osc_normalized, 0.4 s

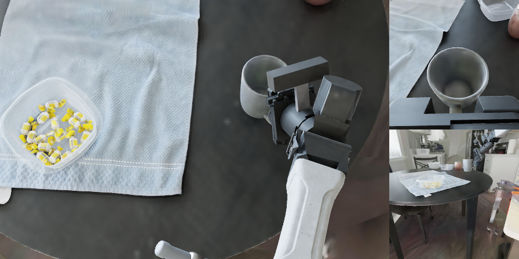R 476 -247 116, 76 10 -64, 8 -100 -6, 13. Camera 162 -10 1003, 35 -9 -93, -26 -97 0

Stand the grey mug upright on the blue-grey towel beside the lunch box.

[0.145, 0.610, -0.033, 0.004, 0.007, -0.071, 1.00]
